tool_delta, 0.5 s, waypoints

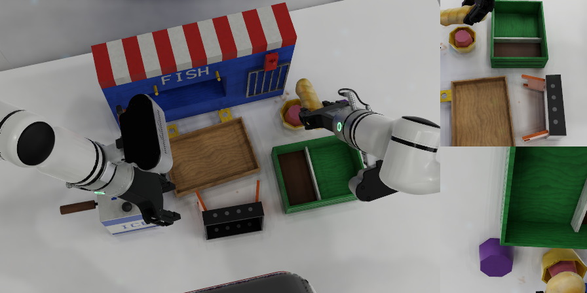R 170 949 395, -20 84 51, -94 -3 -33, 35. L -79 869 211, 42 91 -1, 19 -10 -98, 43. Camera 1032, 0 95 33, 100 0 0

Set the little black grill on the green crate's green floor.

R583559439501510513489 L561511580493512500501
